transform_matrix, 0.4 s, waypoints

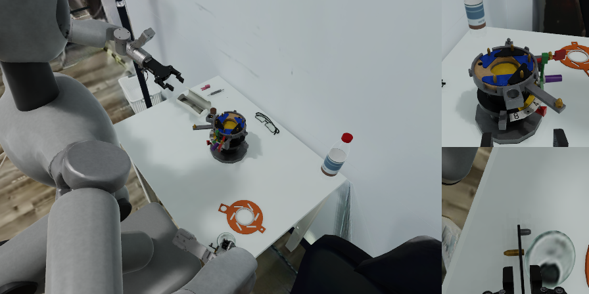R 184 -355 42, 19 44 -88, 85 37 38, 13. L 397 169 247, 28 -91 -31, -96 -29 0, 50. Camera 21 -565 878, 39 49 -78, 78 -63 0
right matrix: -0.493 0.848 0.195 0.184 0.817 0.374 0.439 -0.355 0.300 0.376 -0.877 0.042; gripper: 0.013
left matrix: 0.086 -0.956 0.282 0.397 -0.293 -0.294 -0.910 0.169 0.952 -0.005 -0.306 0.247; gripper: 0.050

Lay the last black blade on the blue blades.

right matrix: -0.494 0.848 0.192 0.185 0.815 0.375 0.441 -0.350 0.302 0.375 -0.877 0.033
left matrix: 0.085 -0.956 0.282 0.397 -0.295 -0.294 -0.909 0.169 0.952 -0.006 -0.307 0.248
